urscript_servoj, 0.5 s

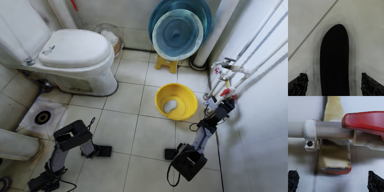R joints -40 59 31 26 8 -90, 267 -543 274, 66 -75 -5, 4 -3 100, 79. L joints 136 76 29 -9 11 14, -191 513 37, -25 51 -82, 88 48 3, 62. Camera -123 -41 972, 52 2 -86, 4 -100 1
servoj([-0.6956, 1.0377, 0.5449, 0.4479, 0.1411, -1.5711]) # right
rq_move(41) # right
servoj([2.3732, 1.3228, 0.5009, -0.1654, 0.1837, 0.2392]) # left
rq_move(86) # left

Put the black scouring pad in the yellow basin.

servoj([-0.7156, 1.1873, 0.6099, 0.5593, 0.0999, -1.5664]) # right
rq_move(39) # right
servoj([2.3517, 1.4470, 0.4752, 0.0064, 0.1546, 0.2185]) # left
rq_move(88) # left
